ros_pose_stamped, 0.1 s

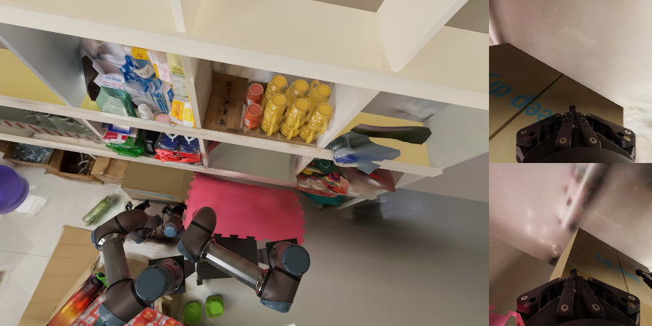R 421 280 253, 65 -8 -75, -16 96 -24, 0. L 501 553 111, 67 -24 -71, -6 93 -37, 0. Camera 76 -3 1923, 34 -12 -93, -14 -99 7
right_pose: {position: {x: 0.4209, y: 0.2798, z: 0.2529}, orientation: {x: -0.117, y: 0.929, z: -0.086, w: 0.341}}
right_gripper: {position: 0.0000}
left_pose: {position: {x: 0.5013, y: 0.5526, z: 0.1109}, orientation: {x: -0.092, y: 0.919, z: -0.165, w: 0.345}}
left_gripper: {position: 0.0003}

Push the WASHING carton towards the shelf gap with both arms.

right_pose: {position: {x: 0.4150, y: 0.2805, z: 0.2309}, orientation: {x: -0.110, y: 0.931, z: -0.069, w: 0.341}}
left_pose: {position: {x: 0.4949, y: 0.5558, z: 0.0872}, orientation: {x: -0.083, y: 0.920, z: -0.161, w: 0.346}}
